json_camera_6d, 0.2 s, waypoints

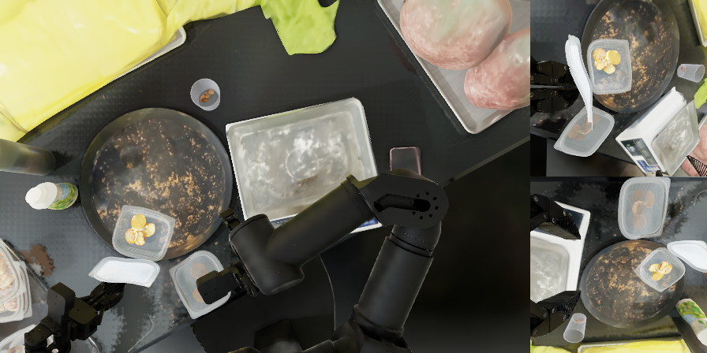R -72 123 1178, -32 -23 92, -41 -85 -35, 80. L -346 259 1241, 48 -39 79, 85 42 -31, 0. Camera 1396, 0 -5 -100
{"right": {"position": [-0.072, 0.123, 1.178], "rotation": [-0.857, 0.484, -0.179, -0.405, -0.845, -0.349], "gripper": 0.080}, "left": {"position": [-0.346, 0.259, 1.241], "rotation": [0.212, -0.817, -0.537, 0.852, 0.424, -0.308], "gripper": 0.000}}

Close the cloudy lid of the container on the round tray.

{"right": {"position": [-0.072, 0.123, 1.178], "rotation": [-0.857, 0.484, -0.179, -0.405, -0.845, -0.348], "gripper": 0.080}, "left": {"position": [-0.338, 0.209, 1.232], "rotation": [0.227, -0.855, -0.466, 0.860, 0.401, -0.317], "gripper": 0.000}}
